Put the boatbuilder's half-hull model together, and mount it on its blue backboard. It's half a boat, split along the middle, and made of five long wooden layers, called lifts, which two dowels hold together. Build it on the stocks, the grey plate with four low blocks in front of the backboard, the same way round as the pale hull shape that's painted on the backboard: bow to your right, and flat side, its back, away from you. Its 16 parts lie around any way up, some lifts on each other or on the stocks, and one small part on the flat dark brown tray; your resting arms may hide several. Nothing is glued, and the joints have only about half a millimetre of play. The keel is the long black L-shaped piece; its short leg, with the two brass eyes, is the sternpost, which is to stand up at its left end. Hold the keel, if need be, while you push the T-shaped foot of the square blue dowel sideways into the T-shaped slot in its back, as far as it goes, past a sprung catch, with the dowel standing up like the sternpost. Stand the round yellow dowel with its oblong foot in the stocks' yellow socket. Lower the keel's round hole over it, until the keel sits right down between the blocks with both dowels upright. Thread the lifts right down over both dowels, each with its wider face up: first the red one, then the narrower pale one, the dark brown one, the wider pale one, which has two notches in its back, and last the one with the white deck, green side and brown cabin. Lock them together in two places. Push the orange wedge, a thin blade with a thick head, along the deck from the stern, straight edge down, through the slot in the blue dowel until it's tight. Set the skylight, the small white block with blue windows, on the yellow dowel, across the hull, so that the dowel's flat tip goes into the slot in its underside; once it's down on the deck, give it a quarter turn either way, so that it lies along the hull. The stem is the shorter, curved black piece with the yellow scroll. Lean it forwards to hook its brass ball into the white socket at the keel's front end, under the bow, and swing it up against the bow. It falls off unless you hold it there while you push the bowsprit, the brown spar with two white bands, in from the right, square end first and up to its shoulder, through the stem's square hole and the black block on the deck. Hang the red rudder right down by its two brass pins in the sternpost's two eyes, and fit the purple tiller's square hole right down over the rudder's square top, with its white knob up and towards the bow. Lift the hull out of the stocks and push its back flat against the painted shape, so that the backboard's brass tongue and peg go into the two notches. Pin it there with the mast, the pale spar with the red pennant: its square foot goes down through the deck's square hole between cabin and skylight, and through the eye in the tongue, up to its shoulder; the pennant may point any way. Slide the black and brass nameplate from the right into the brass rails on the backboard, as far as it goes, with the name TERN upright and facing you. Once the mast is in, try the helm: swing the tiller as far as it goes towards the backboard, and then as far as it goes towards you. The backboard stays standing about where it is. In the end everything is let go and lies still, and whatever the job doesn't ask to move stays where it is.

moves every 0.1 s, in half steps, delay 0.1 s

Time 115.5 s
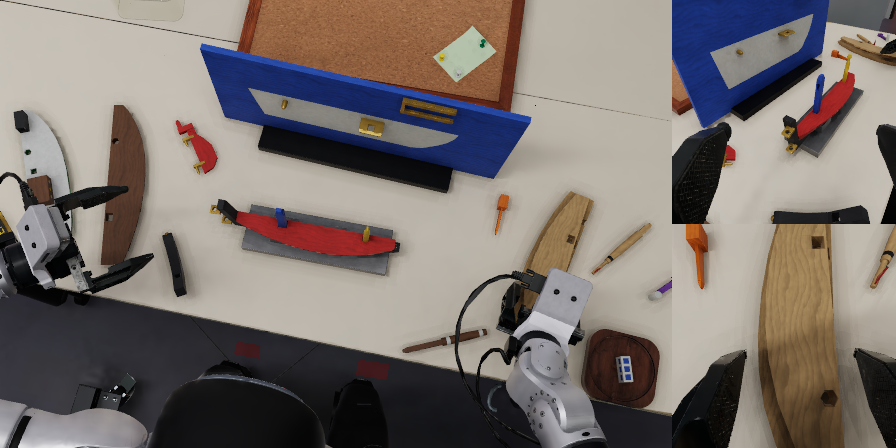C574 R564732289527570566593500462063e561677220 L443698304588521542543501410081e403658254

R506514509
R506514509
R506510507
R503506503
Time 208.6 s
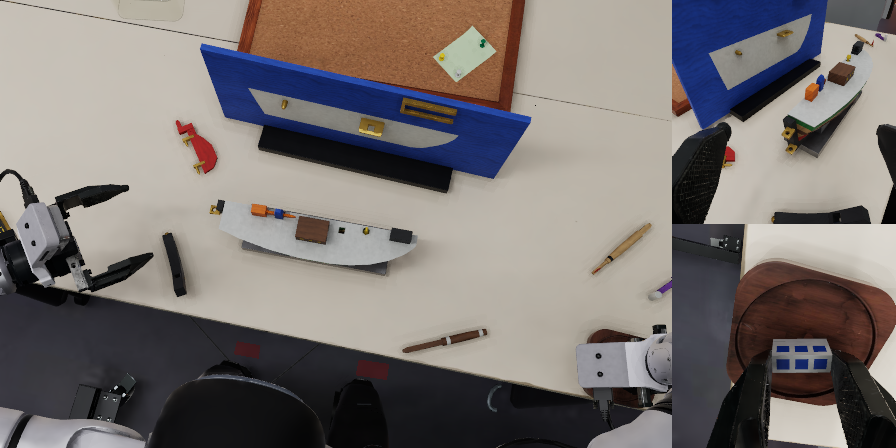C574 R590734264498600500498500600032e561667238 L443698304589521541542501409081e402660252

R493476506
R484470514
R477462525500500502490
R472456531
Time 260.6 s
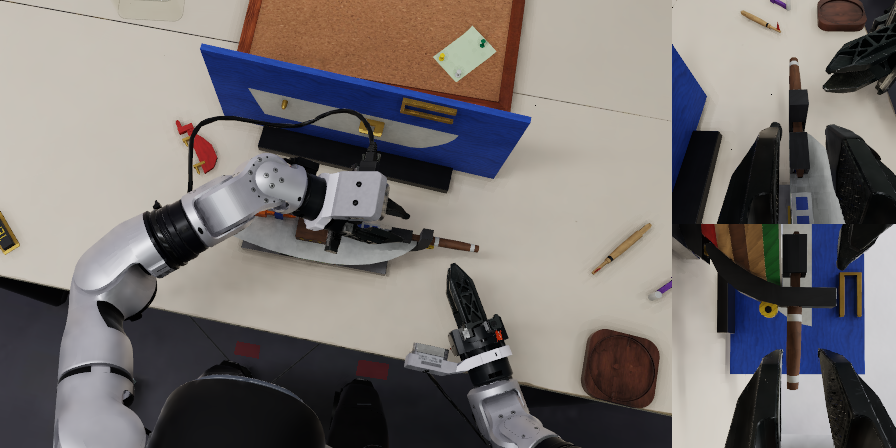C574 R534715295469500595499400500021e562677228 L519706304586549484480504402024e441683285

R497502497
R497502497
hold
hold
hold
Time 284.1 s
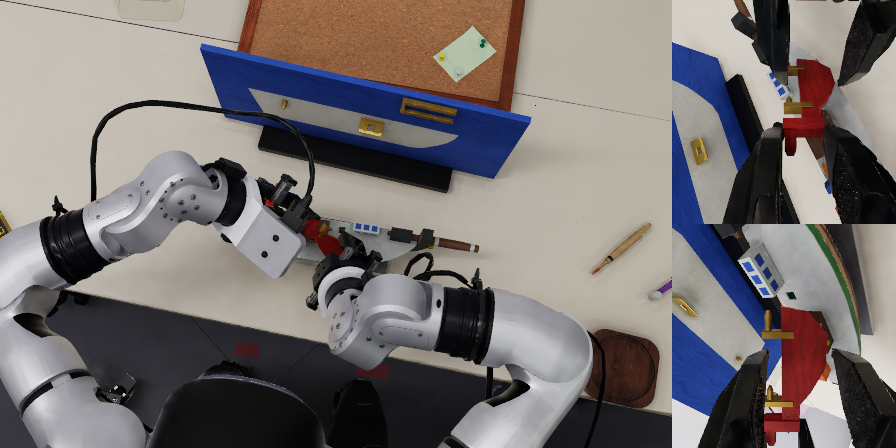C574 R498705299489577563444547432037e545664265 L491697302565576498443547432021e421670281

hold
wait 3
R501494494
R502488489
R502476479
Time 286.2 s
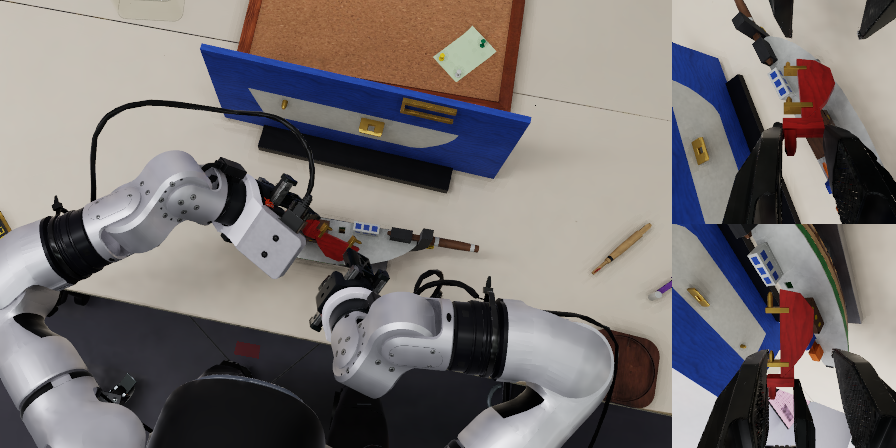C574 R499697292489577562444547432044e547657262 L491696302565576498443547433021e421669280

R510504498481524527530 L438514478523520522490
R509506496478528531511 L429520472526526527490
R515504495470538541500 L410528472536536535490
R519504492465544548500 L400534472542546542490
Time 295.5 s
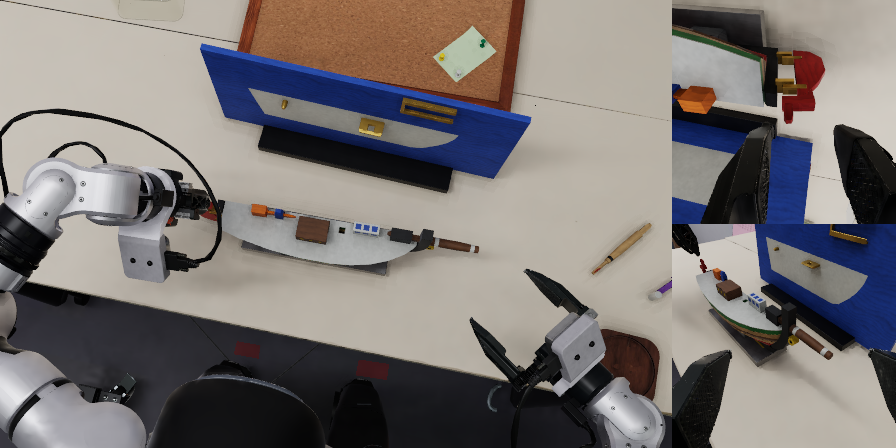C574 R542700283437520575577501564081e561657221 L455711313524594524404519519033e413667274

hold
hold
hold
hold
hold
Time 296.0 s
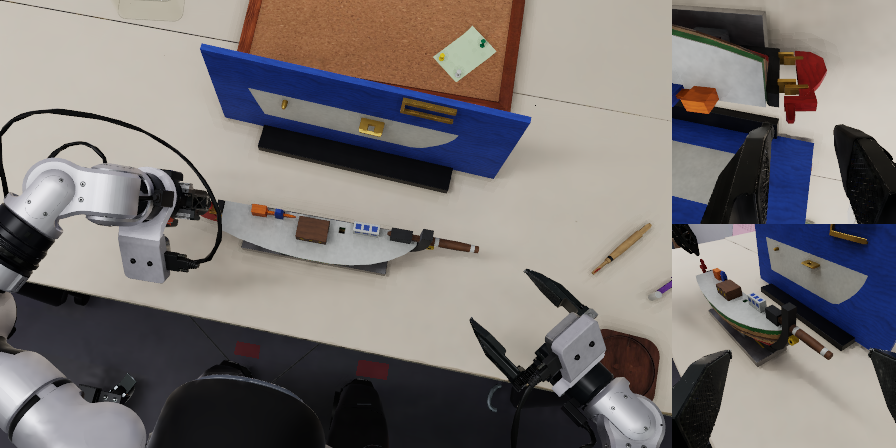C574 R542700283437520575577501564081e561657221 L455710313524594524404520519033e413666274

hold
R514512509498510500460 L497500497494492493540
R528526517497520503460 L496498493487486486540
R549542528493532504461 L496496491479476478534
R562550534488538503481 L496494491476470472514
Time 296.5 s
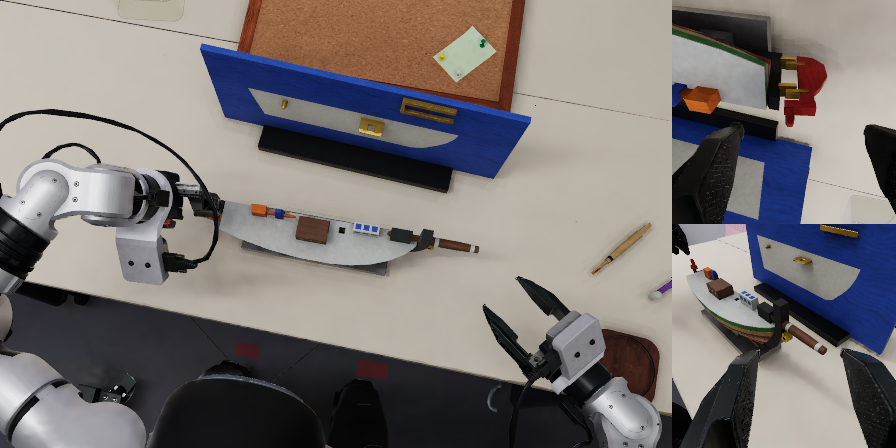C574 R544703285441520578580503560042e561659222 L455710312527594521404525514071e412666273

R589556532482554504493 L489490486467458462505
R614560527476568503500 L486486483460448455500
R625554518472576502500 L483478479457444450500
R621548513469576500500 L484476475456442448500
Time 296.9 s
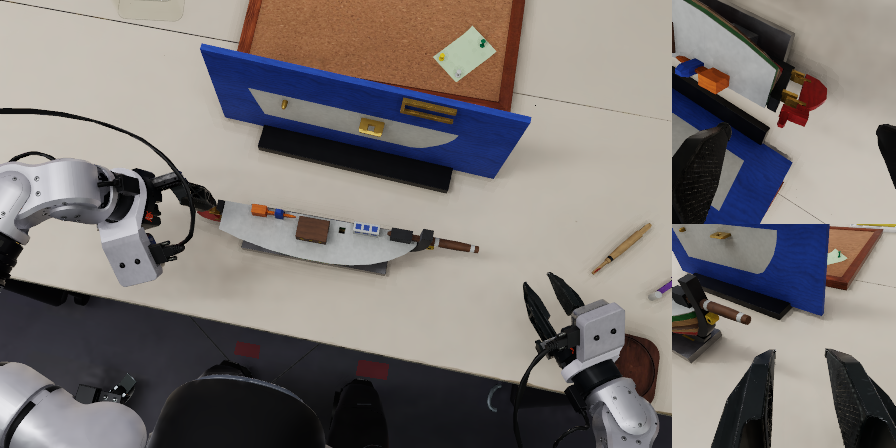C574 R559712290468528591595510530029e562663224 L452708309543590511412544483081e409665268

R611544513465576497500 L485476477458442446500
R604542517464574495500 L490476480458444446500
R599544514466574495500 L495480487457446444500
R600546509468576495500 L492482493455446444500
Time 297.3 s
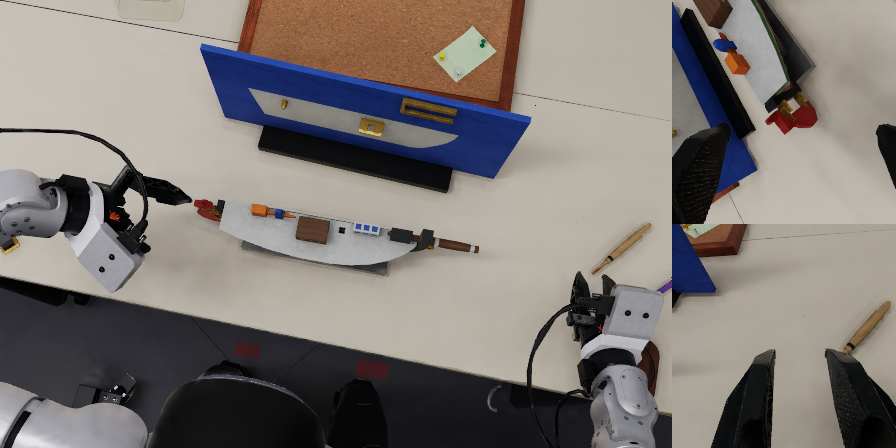C574 R578721293510547588598510483029e562663225 L450705304565576508440557444081e405662261

R598540500471578498500 L489488504455446444500
R596534490474578502500 L488492509455448442500
R583520486481570506500 L486494511455448442500
R567512488484562510500 L486494509453450443500
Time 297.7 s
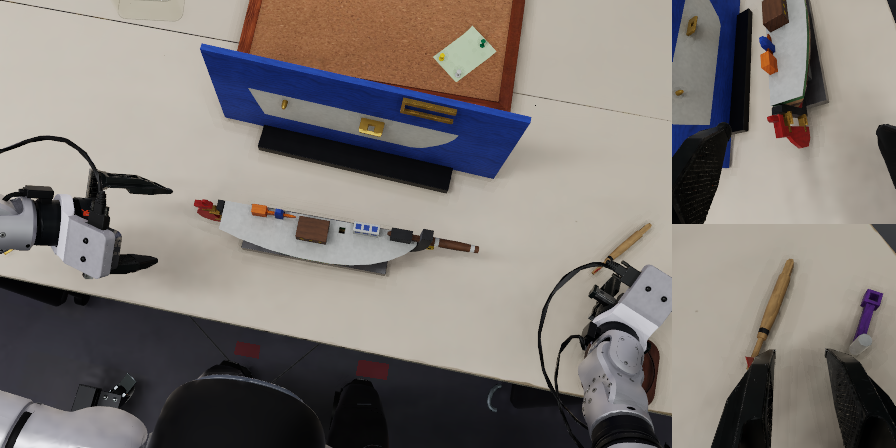C574 R593731292545563564581502441029e562670229 L448703304583554513481550416081e404662258

R556488494493550506500 L481488506453450443500
R539492492493540508500 L480484500453450445500
R527490492495528505500 L479484496457454452500
R520492496497518505500 L479482498461458461500
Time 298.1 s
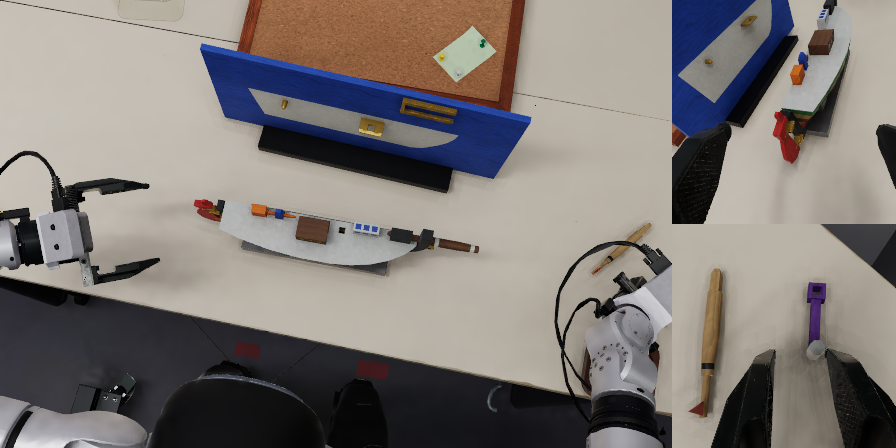C574 R600733290557569544560501420029e561677232 L445701304591530528521524405081e403663256

R513488501500510500500 L483488497469468472500
R507488505 L485494497475476481500
R504488507 L489504496486486491500
R502488510e498510498 L491508498491492498500
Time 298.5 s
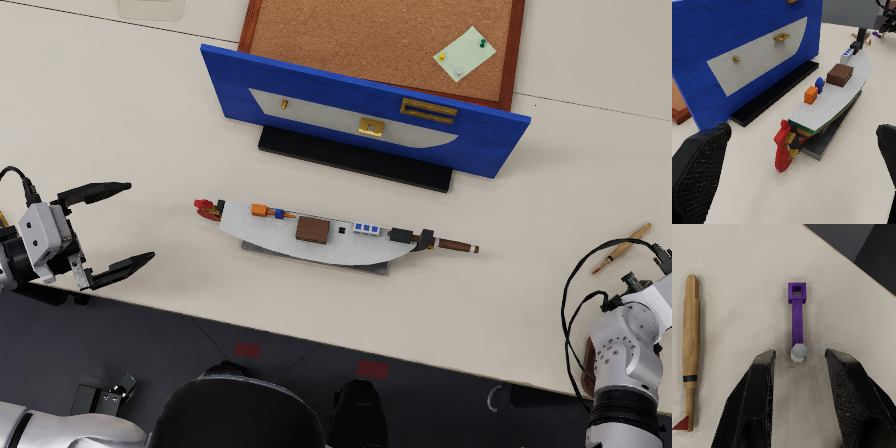C574 R602734289559571539555500417029e561678233 L443697305589520540540504409081e403659254

R504488509e498510498 L493510497
R506486509 L495510497
R509486504 L493510495
R502494502 L493510495
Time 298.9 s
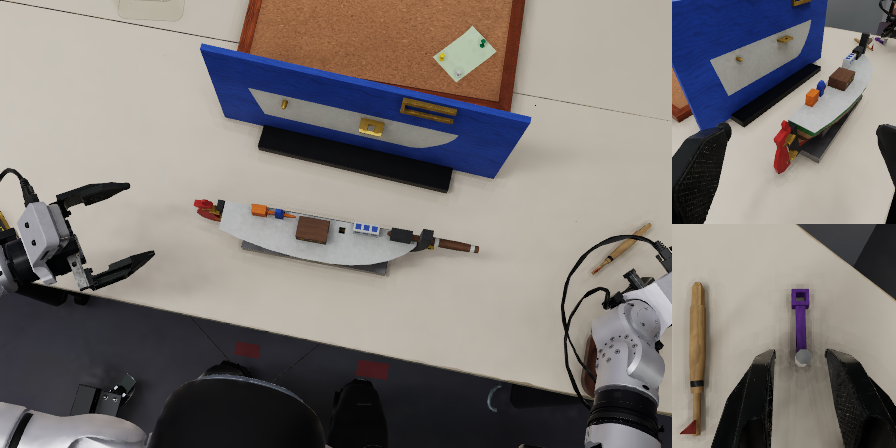C574 R602733290559571539555501416029e561679233 L443697305589519541542502409081e403659254

L495508497
L498504498
hold
hold
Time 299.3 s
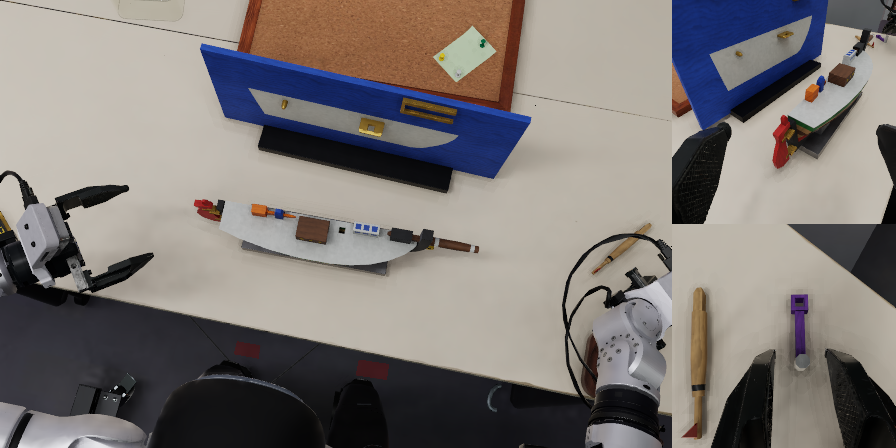C574 R603732290560570539555501416029e561679233 L443698304589520542542501409081e403659254

R498504498
R498504498
hold
hold
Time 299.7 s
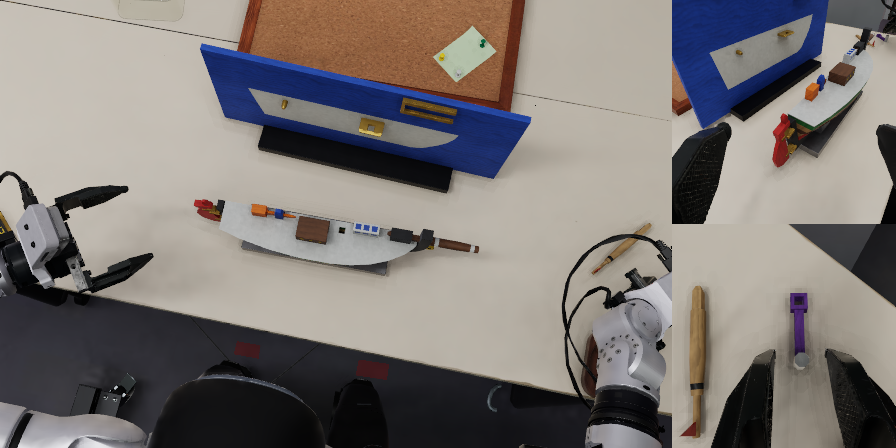C574 R603732290559570539555500416029e561679233 L442698304589520542542501409081e403659254

hold
R511510506
R519518510
R524522509500500498500
R520516500
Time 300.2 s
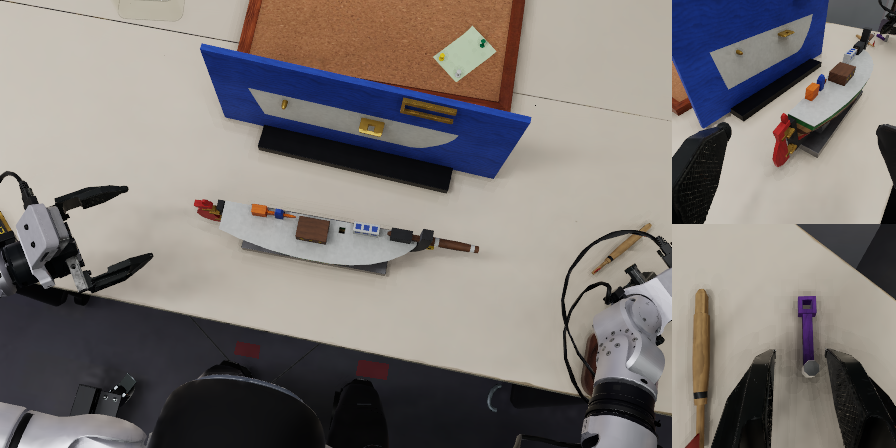C574 R604734292559570540555502416029e560681235 L442698304589520542542501409081e403659254

R516514499
R515510503e489520515
R513512505e488520519
R515506503
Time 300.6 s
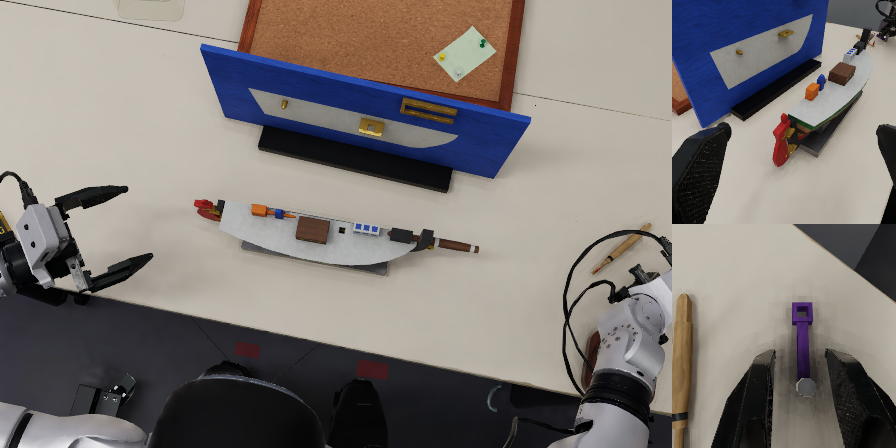C574 R606737293559570540555501416029e558683239 L442698304589520542542501409081e403659254

R516504501
R511508506
R509508504
R506508499
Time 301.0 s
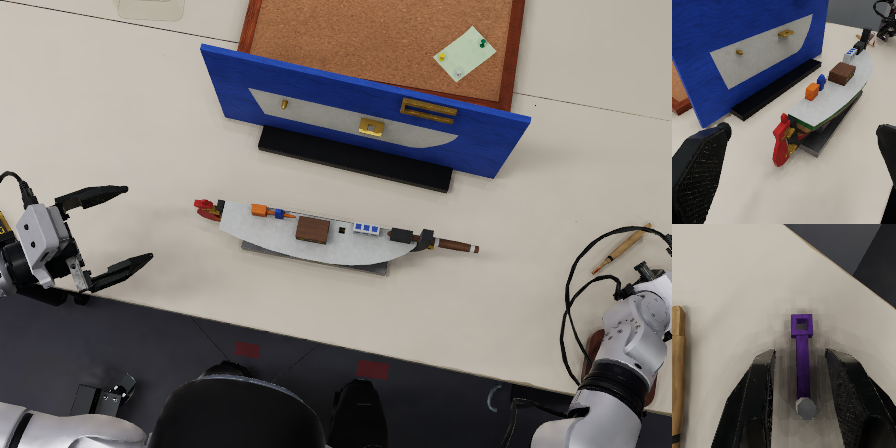C574 R608738293560570540554501416029e557685242 L442698304589520542542501409081e403659254

R504502499
hold
hold
R499500504500498498470
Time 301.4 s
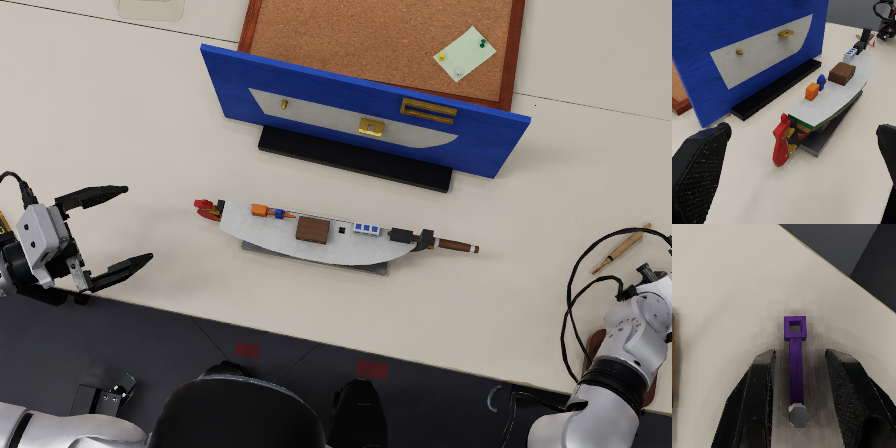C574 R609739293560570539554500416029e556685243 L442698304589520542542501409081e403659254

R498500502500500498470
R498500502500500500484
R498500502500500500493
R500500500500500500493
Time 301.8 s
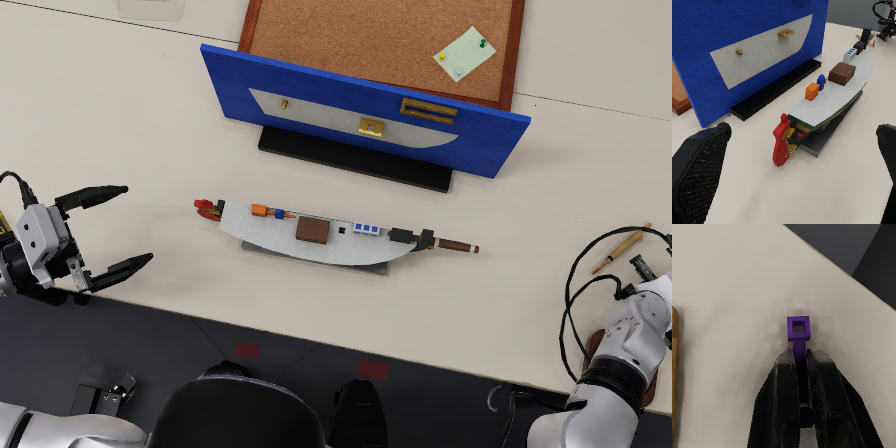C574 R609739293560569539555500416008e556685243 L442698304589520542542501409081e403659254

R500500500500500500493
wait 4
R500494498 L496514509503496495500
R500486498 L492526518504492491500
R490476508500498502493 L486542532510486488500
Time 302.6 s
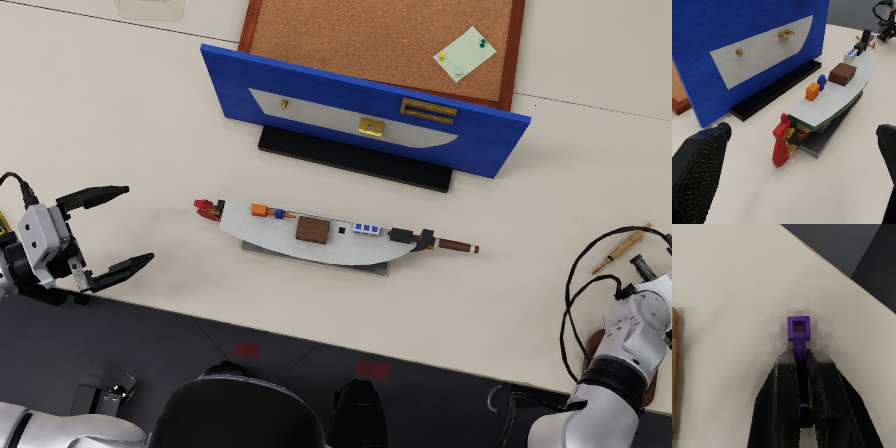C574 R609738293561569539555500416008e556684243 L443700305589519543543500410081e402661254

R483466516499496504493 L482550539511484485500
R474454524499494506493 L481560543513480483500
R467450529498490509493 L477558548515474485500
R442440562498480511493 L481546543514476487500
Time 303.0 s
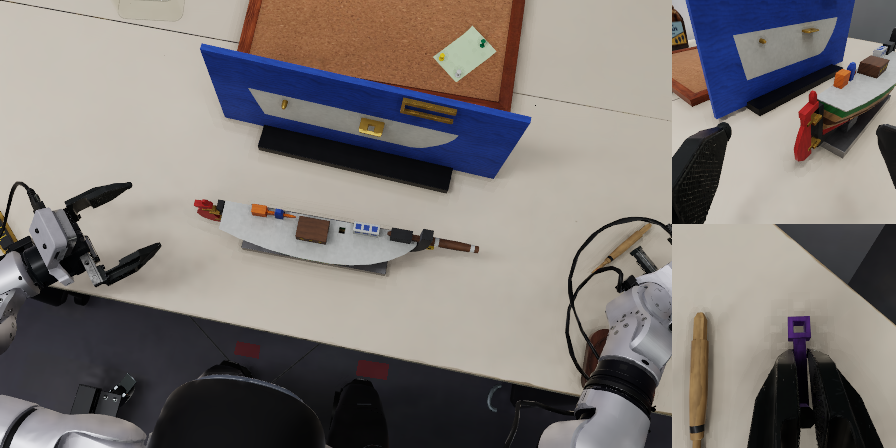C574 R607732296559570540557499418008e558682242 L441710310585508552552499415081e403676256

R418440587497472513493 L485532534512482491500
R403432590497462513493 L488512521509490496500
R402428576497456513493 L492502512506494499500
R402412550502448508493 L495494507
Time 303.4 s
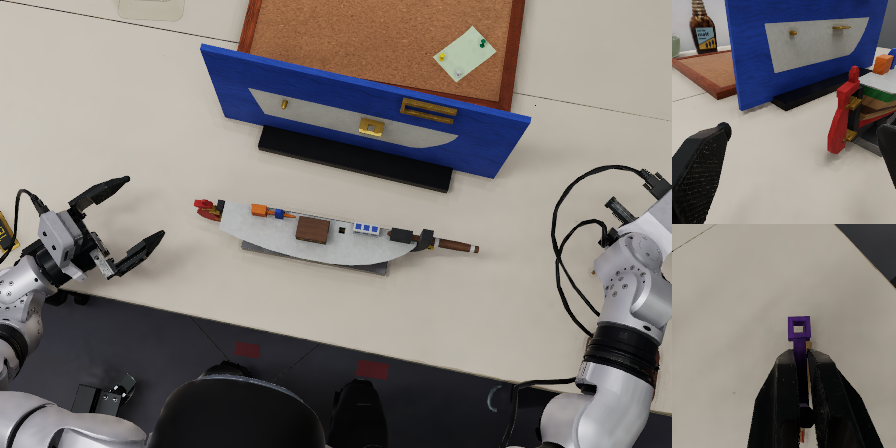C574 R593719310546574549571503429008e557676247 L439716315580501560560500420081e407687257

R396398539509440504493 L501494504
R381402515511428502493e516482468 L501494504e500508492
R364408503513420501493e515488466 L500496502e500508490
R351434483506416501493 L502496502
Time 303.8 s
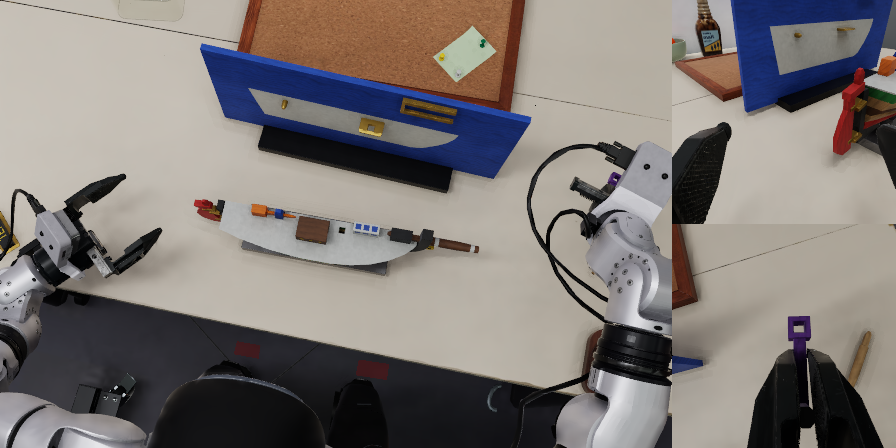C574 R575704315524573564591506459008e559670245 L438716315580500561561501420081e407687256

R350456469502418500493
R335498474494420511493
R337518482490424519493
R346530504486434521493
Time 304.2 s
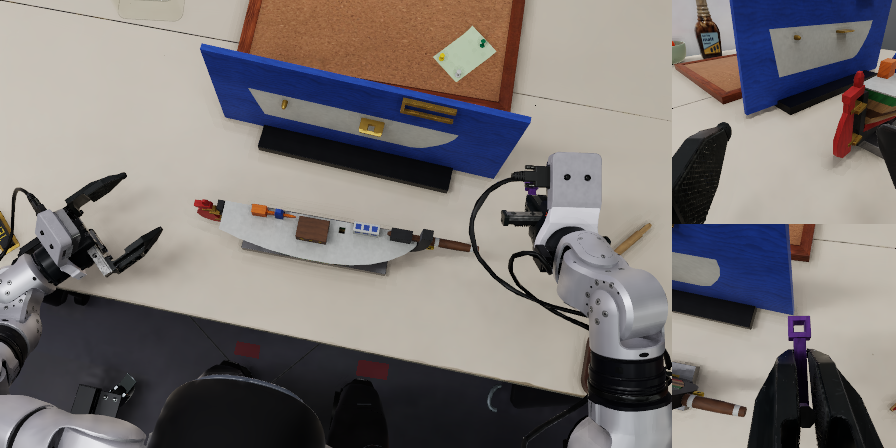C574 R550700310489574566599509506008e560670243 L438715316580500560560502420081e407687256

R353536521486442519493
R365536537486452513493
R374536543487458507493
R369528548491458498493
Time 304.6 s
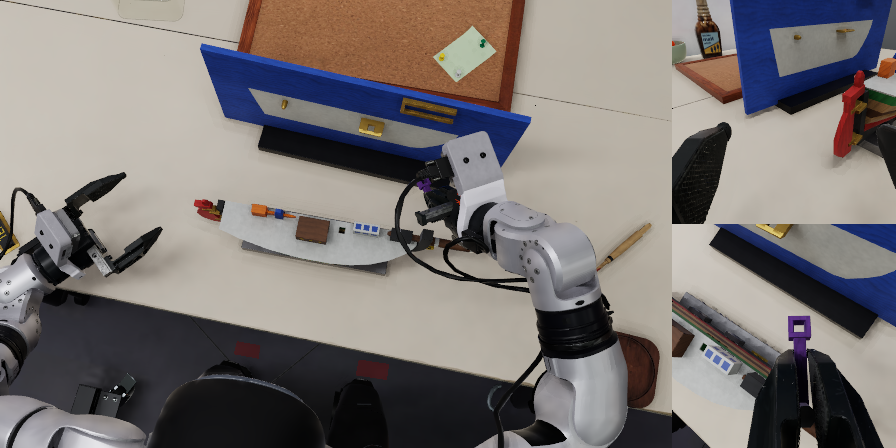C574 R522705314458575550588523541008e553672255 L438715316580500560560502420081e407687255

R369526546494458489493
R365520539501454477493
R373514535506454470493
R365506519514444468493
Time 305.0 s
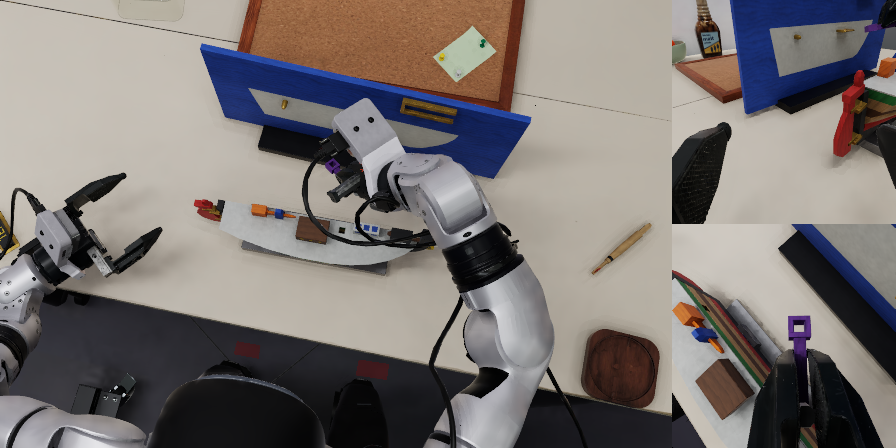C574 R496709321451580534574519564008e536669269 L438716316580500560560502420081e407688255

R364500504520436469493
R380498485520434479493
R398496475516438486493
R424498469509450494493
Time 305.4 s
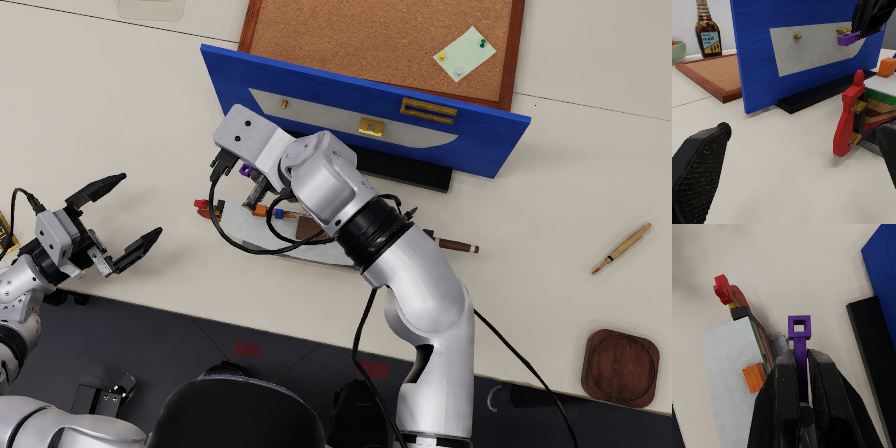C574 R472709319452585523545502589008e518664275 L438716315580500560560502420081e407688255

R438498470506458499493
R460498476504470501493
R462496477504474501493
R477494487504484499493
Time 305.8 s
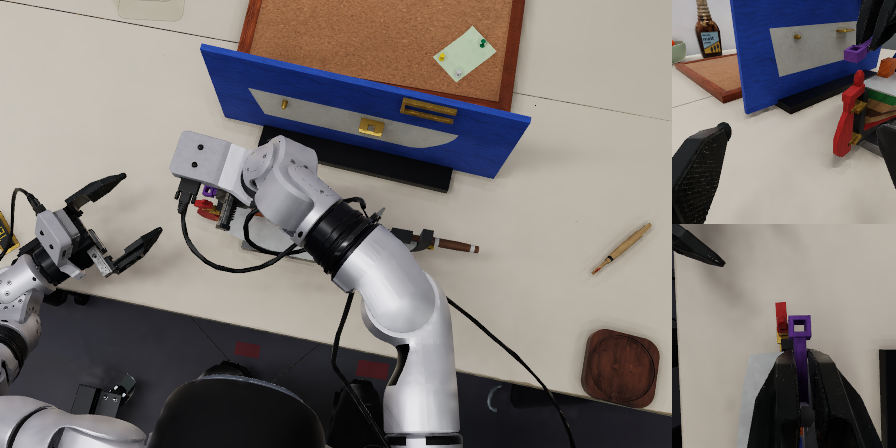C574 R463710314449585513523499597008e512664275 L438716315580500560560502420081e407688255

R484494493502490500493
R492492500
R492492500
R495492503
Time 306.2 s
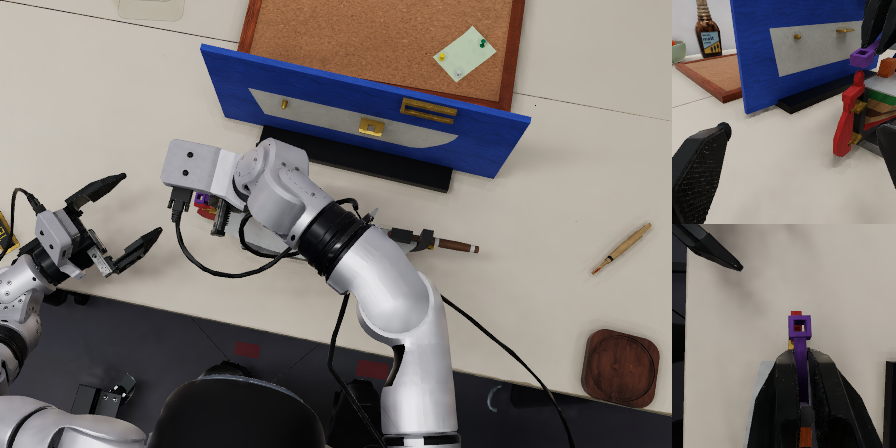C574 R461710313448585510518499598008e511663275 L438716315580500560560502420081e407688255

R494494501
R496494501
R496496501
R498496500
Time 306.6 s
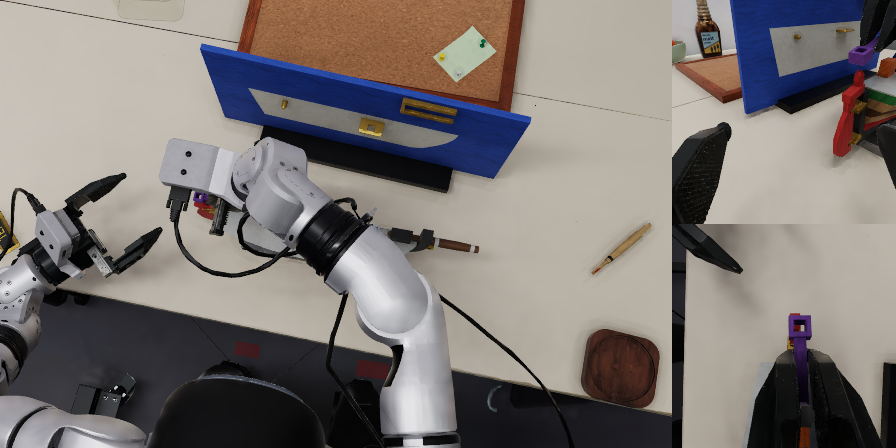C574 R461710313448585511518498598008e511663275 L438716315580500560560502420081e407688255

hold
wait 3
R502506500501500504493
R502510498499500506493
R501512496
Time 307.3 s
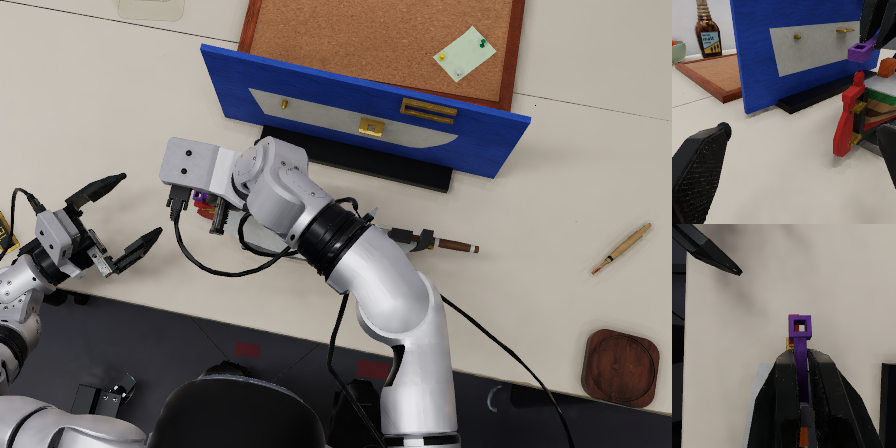C574 R461710313448584511518498598008e511663275 L438716315580500560560502420081e407688255

R497510495
R497508497
R497506497
R497504497
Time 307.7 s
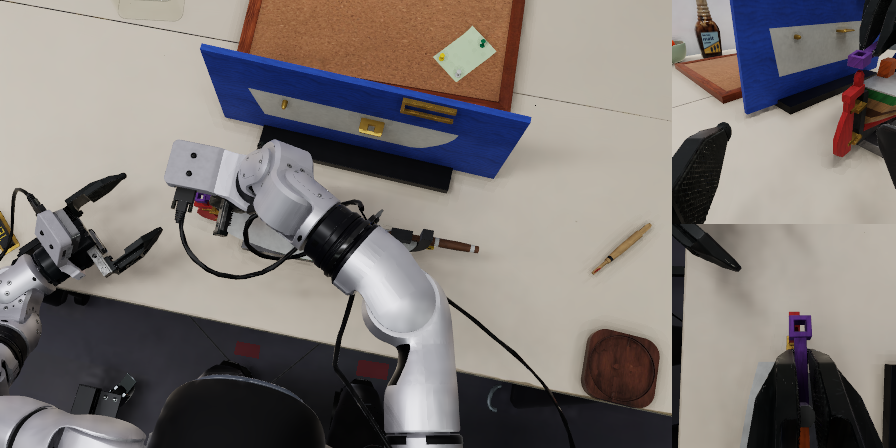C574 R461711313446584511518498598008e512665275 L438716315580500560560502420081e407688255

R499504496
R499504496
R497504497
R497504497
hold
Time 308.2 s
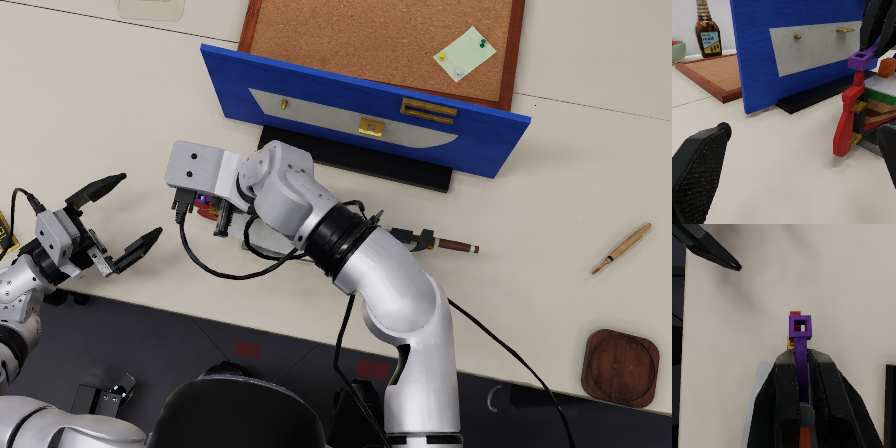C574 R461711313446584511517499598008e513665275 L438716315580500560560502420081e407688255

hold
hold
hold
hold
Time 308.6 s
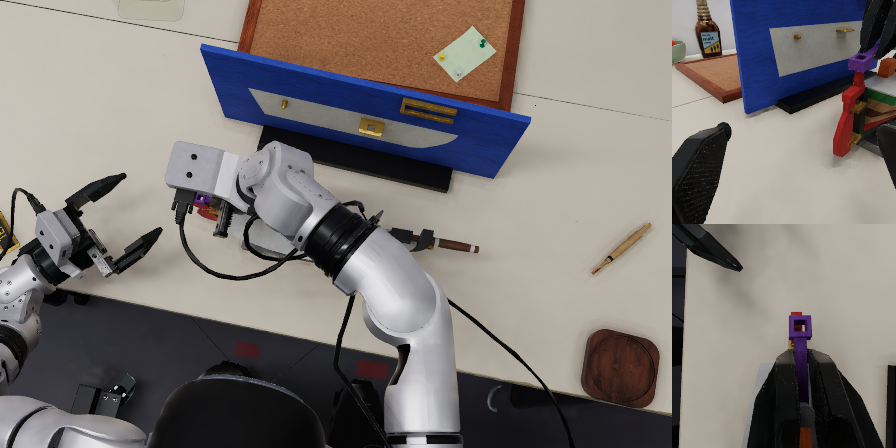C574 R461711313446583510518499598008e513665275 L438716315580500560560502420081e407688255

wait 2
R500502500
R500504500
R500506500
R502508502
R502508502
R502508502
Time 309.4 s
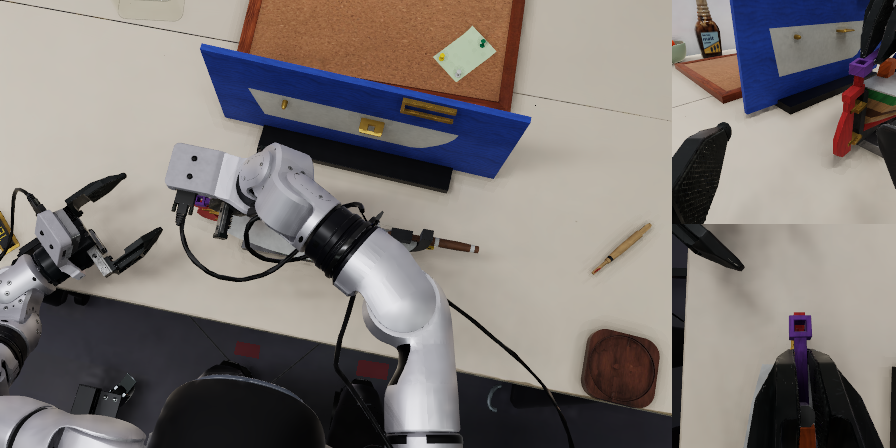C574 R461712312445583510517500598008e513666275 L438716315580500560560502420081e407688255

R504508501
R504510501
R504514501
R500500500
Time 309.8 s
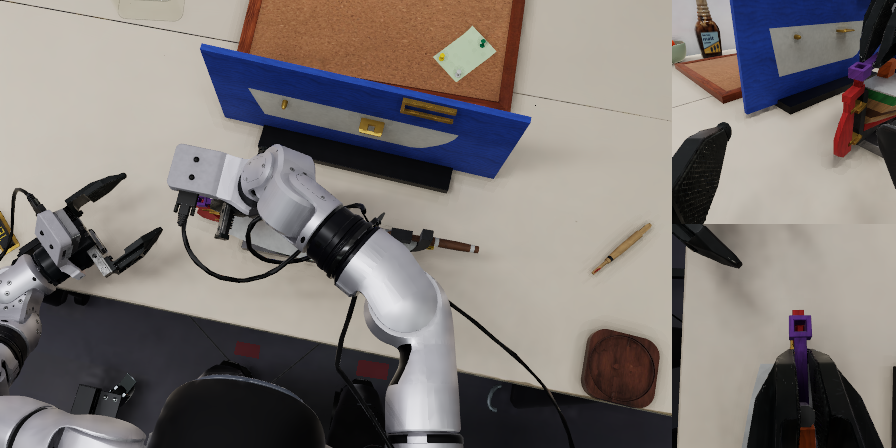C574 R461713313445583510518500598008e513666275 L438716315580500560560502420081e407688255

R500500500500500500492
hold
hold
hold
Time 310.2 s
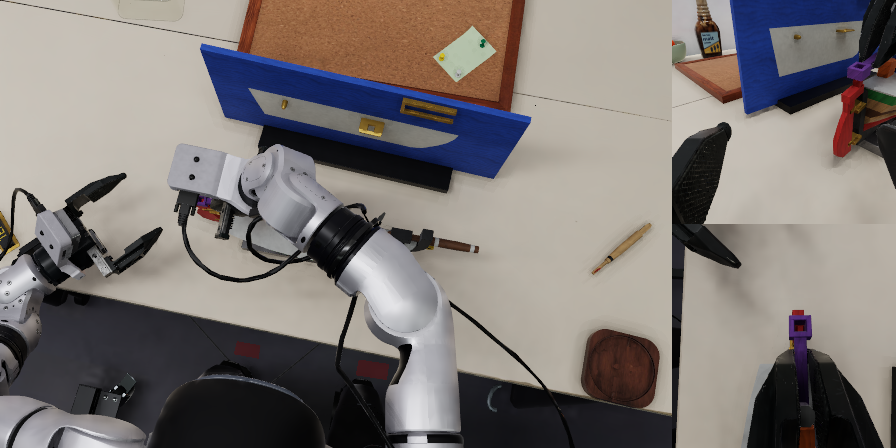C574 R461713313445583510518499598008e513666275 L438716315580500560560502420081e407688255

R500496500
R498492500
R496486501
R496482501
R498486500
R500494502498500498492
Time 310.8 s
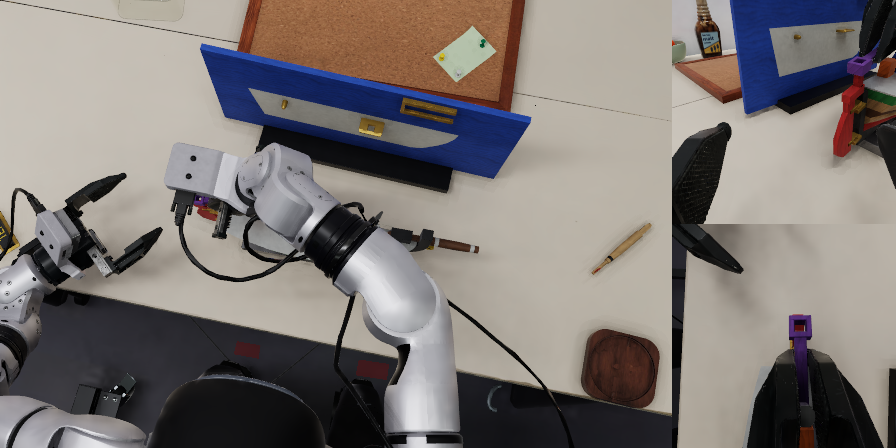C574 R460712313445583511517499598008e512666275 L438716315580500560560502420081e407688255

R503498503
R505502505
R507500505
R505500505
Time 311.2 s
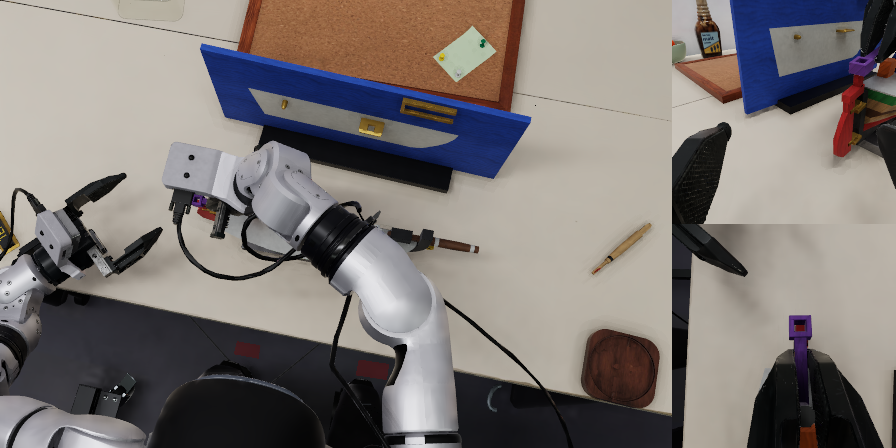C574 R460712312445583509517501599008e512665275 L438716315580500560560502420081e407688255

R507500505
R505500503
R505500503
R505500503
R505500503
R503500503
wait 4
R500500500
R502502500
hold
R502504500
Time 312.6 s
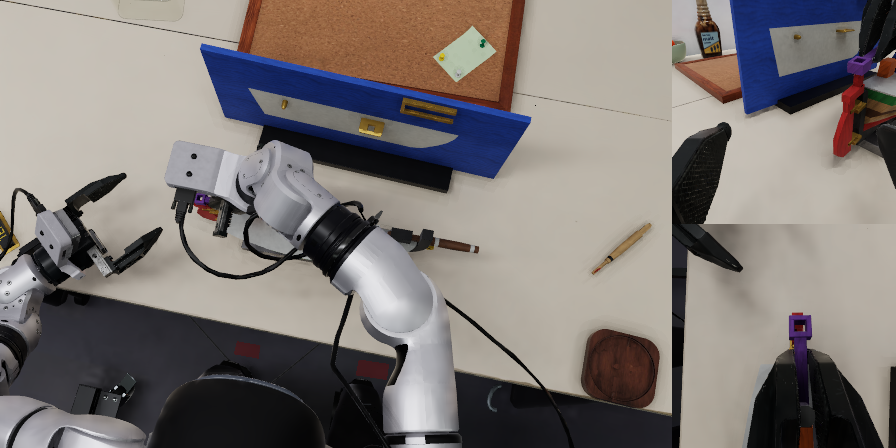C574 R461712313446583510518500598008e512665275 L438716315580500560560502420081e407688255

R502508500
R502510500
R504510499
R504508499
